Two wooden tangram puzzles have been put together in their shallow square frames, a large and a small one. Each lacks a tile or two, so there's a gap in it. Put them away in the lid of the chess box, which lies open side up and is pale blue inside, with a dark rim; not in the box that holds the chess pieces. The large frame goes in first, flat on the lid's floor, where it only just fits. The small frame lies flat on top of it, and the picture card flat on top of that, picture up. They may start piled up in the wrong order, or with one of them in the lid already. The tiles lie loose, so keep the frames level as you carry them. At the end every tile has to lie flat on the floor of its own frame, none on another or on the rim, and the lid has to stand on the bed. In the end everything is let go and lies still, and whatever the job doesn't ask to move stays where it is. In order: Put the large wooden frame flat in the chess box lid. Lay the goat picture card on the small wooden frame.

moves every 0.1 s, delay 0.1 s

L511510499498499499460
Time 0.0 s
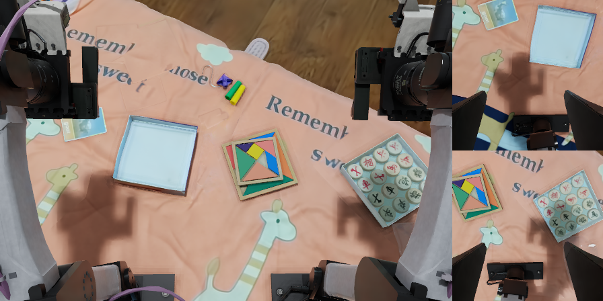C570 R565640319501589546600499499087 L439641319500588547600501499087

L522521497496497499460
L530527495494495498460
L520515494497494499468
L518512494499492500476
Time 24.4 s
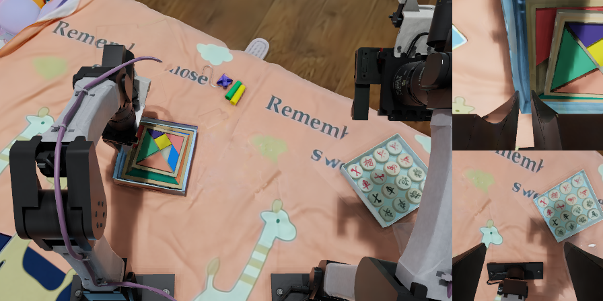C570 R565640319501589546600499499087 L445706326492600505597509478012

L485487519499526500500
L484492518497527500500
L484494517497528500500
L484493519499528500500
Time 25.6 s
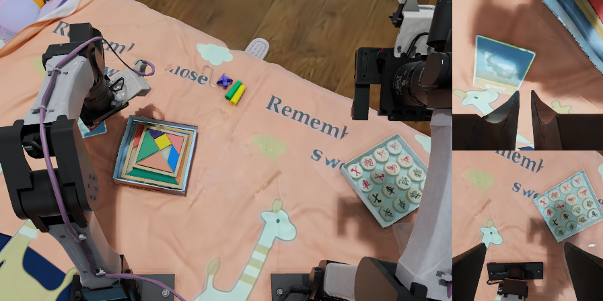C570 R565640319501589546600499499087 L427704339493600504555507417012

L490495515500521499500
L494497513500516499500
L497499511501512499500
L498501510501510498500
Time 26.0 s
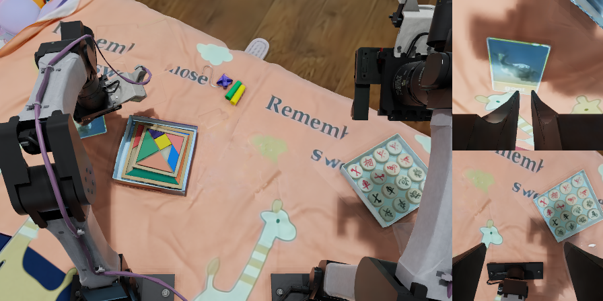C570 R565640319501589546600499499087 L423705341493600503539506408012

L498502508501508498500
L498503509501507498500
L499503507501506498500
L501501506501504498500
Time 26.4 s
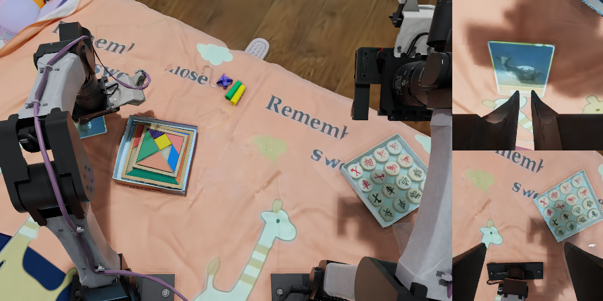C570 R565640319501589546600499499087 L422706343493600503532505405012

L501499505501503498500
L502499504
L502499503
L502498503
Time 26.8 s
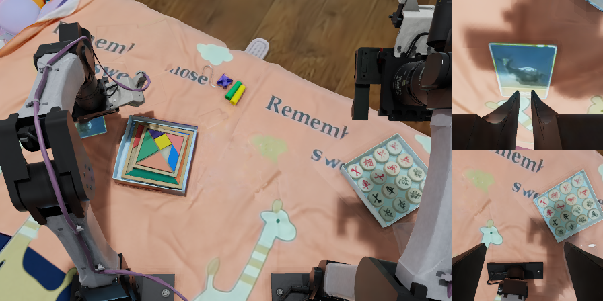C570 R565640319501589546600499499087 L422707343494600504529505405012

L502498503
L502498503
L501498503
L501498503
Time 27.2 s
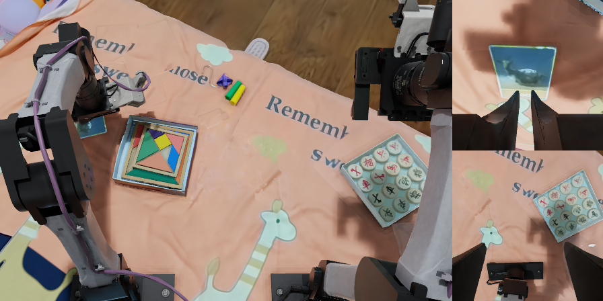C570 R565640319501589546600499499087 L422707343495600504529505404012

L500497503
L500497502
L500498501
hold
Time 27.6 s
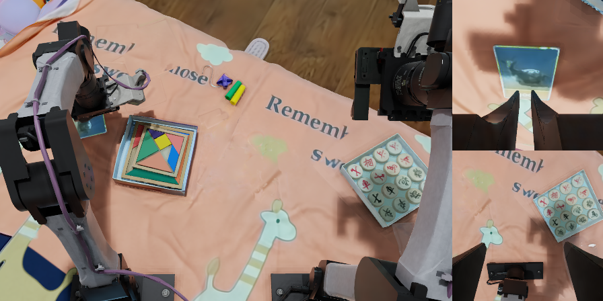C570 R565640319501589546600499499087 L422707344495600505529506404012

hold
hold
L500499500500500500540
L500499500500500500540
L500500500500500500540
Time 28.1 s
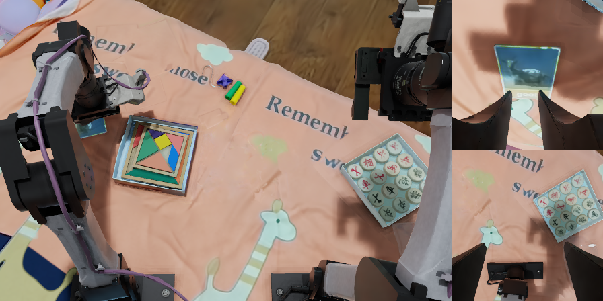C570 R565640319501589546600499499087 L422706344495600505529506404040

L500500500500500500534
L500500500500500500526
L500500500500500500510
hold
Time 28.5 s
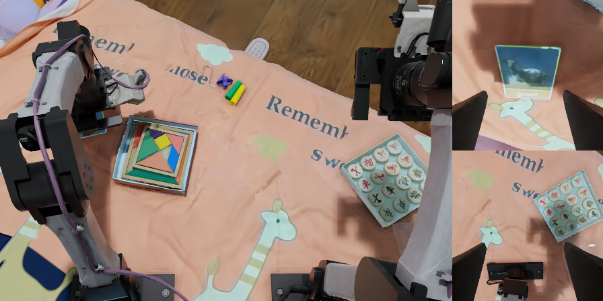C570 R565640319501589546600499499087 L422706344495600505529506404085

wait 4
L499503499499500501500
L499506499
L499507498498500501500
L499509496497500501500
L498510496496499501500
L498508497497499501500
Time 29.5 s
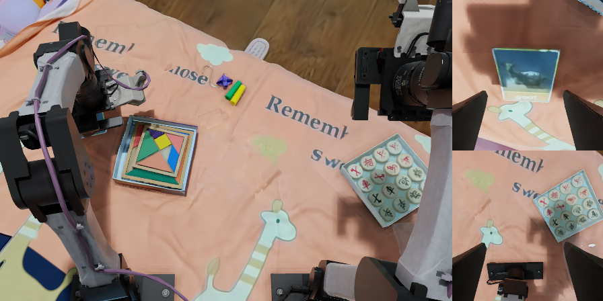C570 R565640319501589546600499499087 L422708344496600504529505404085

L497508498497500502500
L496507499498500502500
L496506499498500502500
L496507499498500502500
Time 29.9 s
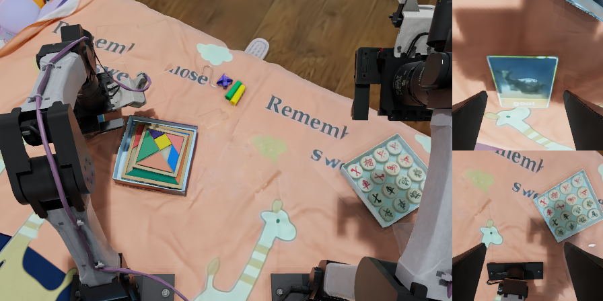C570 R565640319501589546600499499087 L422711344496600501529502404085

L496508499498499503500
L496507499499499503500
L496506499
L497506499499500502500
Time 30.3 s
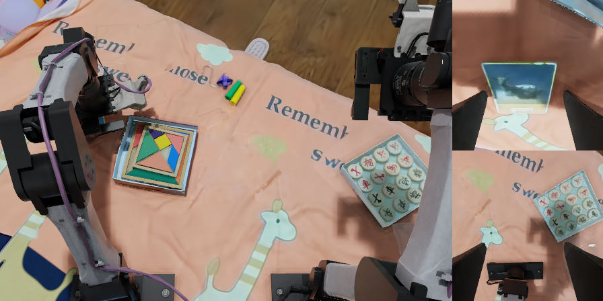C570 R565640319501589546600499499087 L422713343496600499529500404085

L497507498
L497508498
L497506498
L497504498
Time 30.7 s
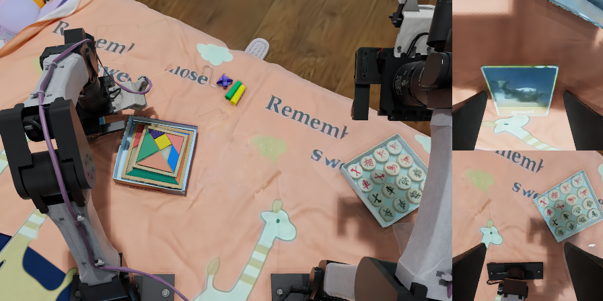C570 R565640319501589546600499499087 L422714343496600498529500404085

L497504498
L497504498
L497504498
L497504498
L498504497
L499504496
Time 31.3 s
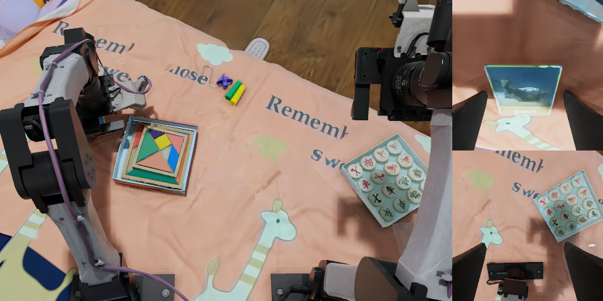C570 R565640319501589546600499499087 L422714344495600499529501404085

L500504495
L500504495
L500504496
L501504496
L501503496
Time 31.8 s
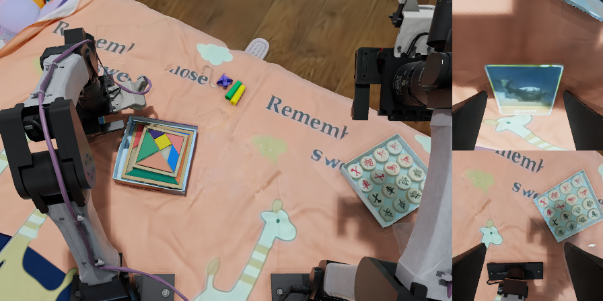C570 R565640319501589546600499499087 L421714344494600499529501404085

L501503496
L501503497
L501503497
L501502498
L501503498497500499500
L501503498496499499500
L501503500496499499500
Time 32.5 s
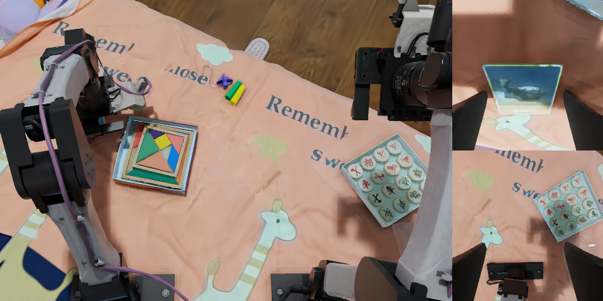C570 R565640319501589546600499499087 L421714344494600499529501404085

L501503500496499498500
L501503501497499498500
L502502501
L502502501
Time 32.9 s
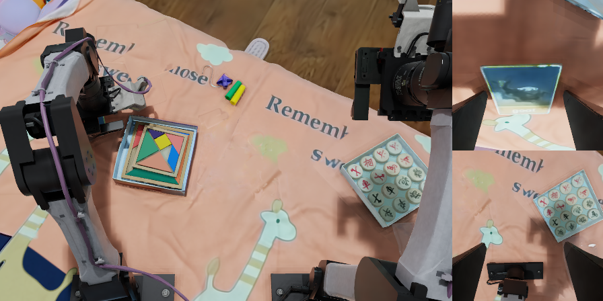C570 R565640319501589546600499499087 L421714343494600496529498404085

L502502501
L502502501
L502503501
L502503501
L502503501
L502503501499499499495
L502503501499499499495
L502503501499499498494
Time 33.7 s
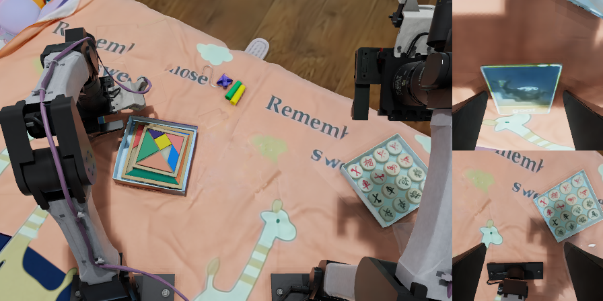C570 R565640319501589546600499499087 L421714343493600496529498404083

L502503500499499498494
L502503501499499498494
L503503500499499498494
L503503500499499498494
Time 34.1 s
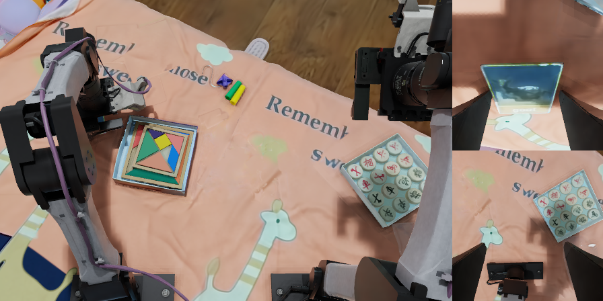C570 R565640319501589546600499499087 L420714343493600496529498404075

L503503500499499497494
L504503500499499497494
L504503501499499497494
L504502501499499497495
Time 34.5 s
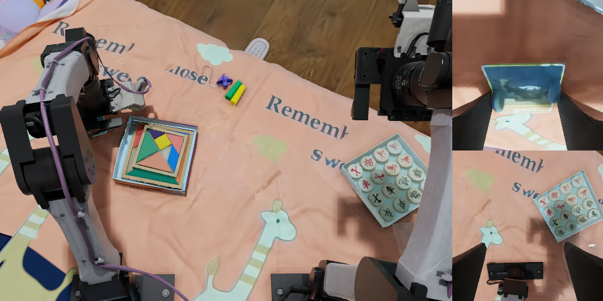C570 R565640319501589546600499499087 L420714343493600495529498404070

L504502500499499497495
L504502500500499498507
L504502500
L504502500
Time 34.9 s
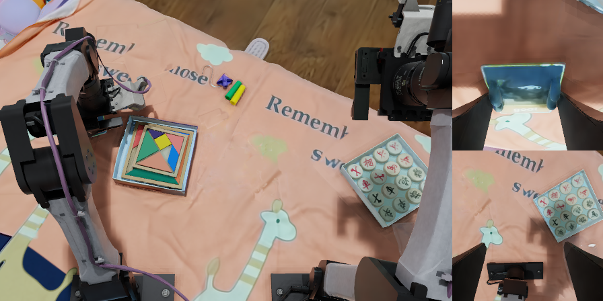C570 R565640319501589546600499499087 L420714343493600495529497404069

L504502500
L504502500
L504502500
L503493503502499498500
L503484505505499498500
L503473506506500498500
L503462506508500499500
L515453501510504499500
L525445500514508499500
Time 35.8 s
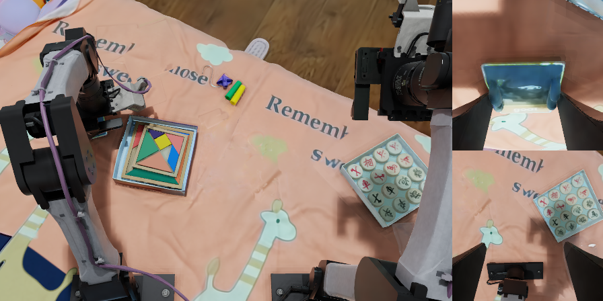C570 R565640319501589546600499499087 L421713342494600493529495404069

L536450494513511500500
L544463492511514500500
L542477491507514500500
L540482490506514500500
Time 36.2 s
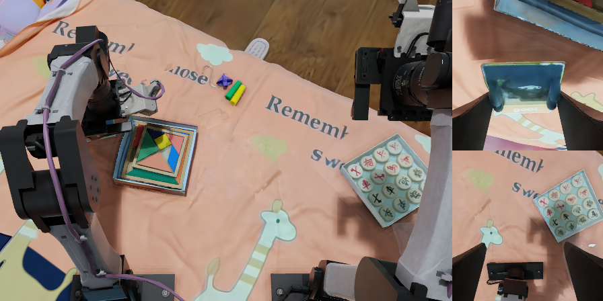C570 R565640319501589546600499499087 L431704338494600499520500402069

L540481491508514500500
L538479493509514500500
L539478492509514500500
L540480491508514500500
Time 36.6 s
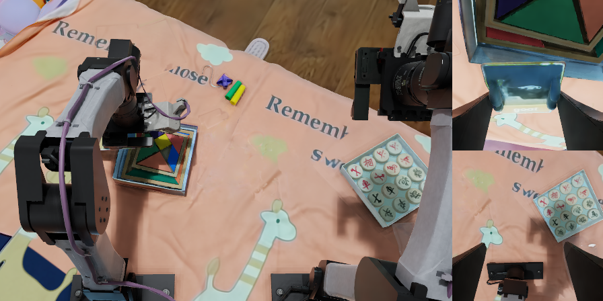C570 R565640319501589546600499499087 L443704333494600500506500400069

L538481492508513500500
L536484493508513500500
L532486493507511500500
L529487493507509500500
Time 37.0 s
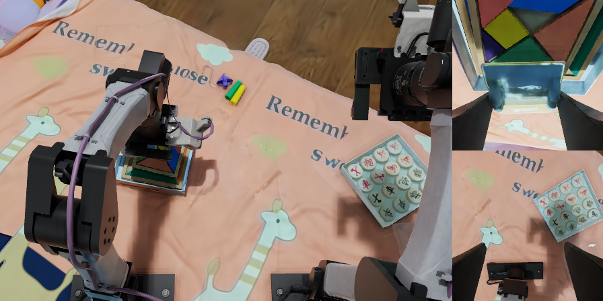C570 R565640319501589546600499499087 L455704328494600500490500400069

L524486496507507500500
L518489499508505500500
L513491502508504499500
L510492502507503500500
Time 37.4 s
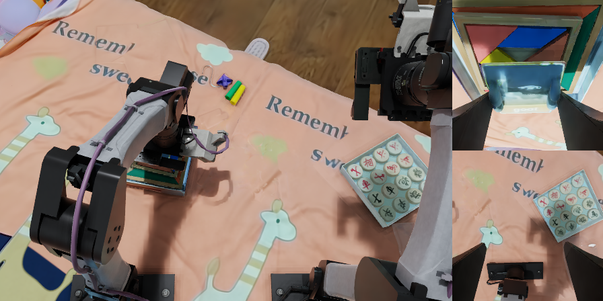C570 R565640319501589546600499499087 L463707325494600500482499402069

L508491502507502500500
L509491503507502500500
L508492503506502500500
L508493503506502500500
